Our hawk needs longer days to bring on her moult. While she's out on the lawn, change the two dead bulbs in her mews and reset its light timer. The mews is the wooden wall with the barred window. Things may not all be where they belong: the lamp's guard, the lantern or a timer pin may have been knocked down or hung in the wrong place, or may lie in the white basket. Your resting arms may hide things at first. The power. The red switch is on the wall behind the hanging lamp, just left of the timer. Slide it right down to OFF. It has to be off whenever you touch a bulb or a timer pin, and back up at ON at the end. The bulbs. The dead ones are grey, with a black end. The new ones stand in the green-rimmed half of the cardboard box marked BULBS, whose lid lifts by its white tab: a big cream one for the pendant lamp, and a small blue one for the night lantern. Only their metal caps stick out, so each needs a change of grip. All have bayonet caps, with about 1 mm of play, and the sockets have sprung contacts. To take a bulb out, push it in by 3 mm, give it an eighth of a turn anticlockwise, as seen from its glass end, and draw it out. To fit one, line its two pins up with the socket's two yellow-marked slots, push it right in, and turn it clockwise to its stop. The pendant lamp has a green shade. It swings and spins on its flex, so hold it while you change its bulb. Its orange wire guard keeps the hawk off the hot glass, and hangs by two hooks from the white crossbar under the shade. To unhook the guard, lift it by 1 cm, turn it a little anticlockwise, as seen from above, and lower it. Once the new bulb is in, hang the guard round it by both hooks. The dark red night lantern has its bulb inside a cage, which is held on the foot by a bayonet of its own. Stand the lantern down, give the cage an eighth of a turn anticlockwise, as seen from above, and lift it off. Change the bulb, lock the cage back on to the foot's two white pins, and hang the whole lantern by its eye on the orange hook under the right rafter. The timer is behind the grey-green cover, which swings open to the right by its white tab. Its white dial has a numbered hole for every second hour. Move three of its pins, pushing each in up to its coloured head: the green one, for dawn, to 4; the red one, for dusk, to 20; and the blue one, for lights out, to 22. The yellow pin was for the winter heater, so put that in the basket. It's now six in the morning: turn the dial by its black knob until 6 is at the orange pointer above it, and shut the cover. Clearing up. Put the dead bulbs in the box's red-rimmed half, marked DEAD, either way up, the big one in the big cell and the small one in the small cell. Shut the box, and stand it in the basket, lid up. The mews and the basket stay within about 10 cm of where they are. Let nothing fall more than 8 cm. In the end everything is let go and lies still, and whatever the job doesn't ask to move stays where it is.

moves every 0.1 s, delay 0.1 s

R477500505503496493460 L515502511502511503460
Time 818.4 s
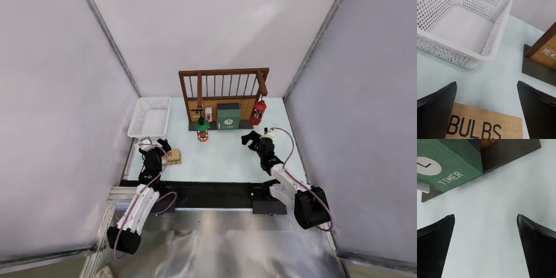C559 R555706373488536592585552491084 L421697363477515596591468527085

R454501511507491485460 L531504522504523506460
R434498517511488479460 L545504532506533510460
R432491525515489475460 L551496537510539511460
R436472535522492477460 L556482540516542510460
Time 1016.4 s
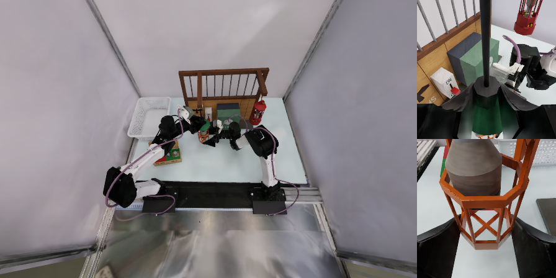C559 R485711377400499501501503600064 L489663378583500556556500417030

R504519496504499499490
R505521495504498498490
R505522495504498497490
R505523494504498498490
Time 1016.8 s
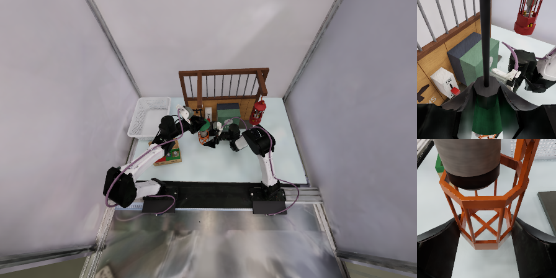C559 R486716378400500502502502600064 L489663378583500556556500417030

R505523494503498497490
R505522493503498497490
R505516493504498497490
R504511493503498498490
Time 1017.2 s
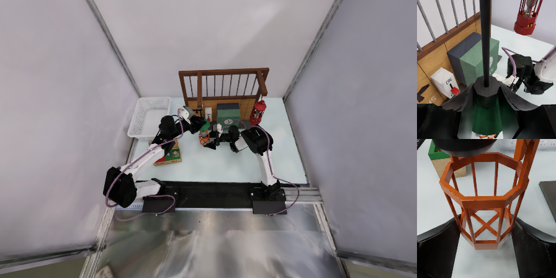C559 R487722378400503503503501600064 L489663378583500556556500417030

R504513492502498498490
R504515492500498498490
R504517492500498498490
R504516492
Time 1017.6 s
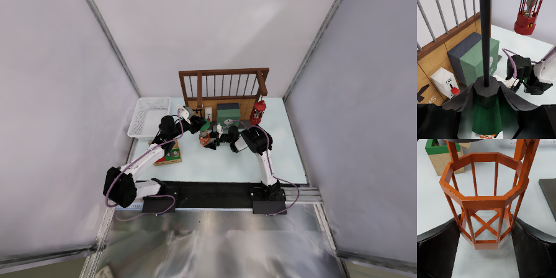C559 R487724378400504503503500600064 L489663378583500556556500417030

R503513492
R502509492502497500490
R502504493503497500490
R502501493503497501490
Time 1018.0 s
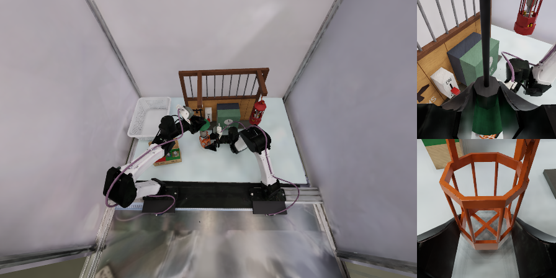C559 R488728378400505503503502600064 L489663378583500556556500417030

R501499494504497501490
R501499493503497501490
R501500493503497501490
R501500493503497501490
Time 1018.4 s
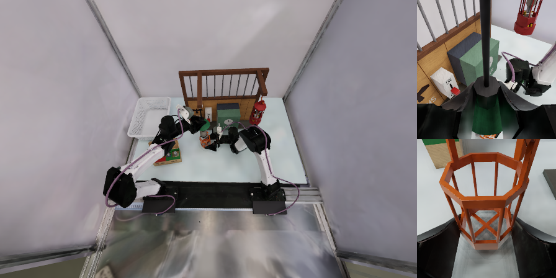C559 R488728378400505502502501600064 L489663378583500556556500417030

R501502494
R501503495
R502504496
R501504497
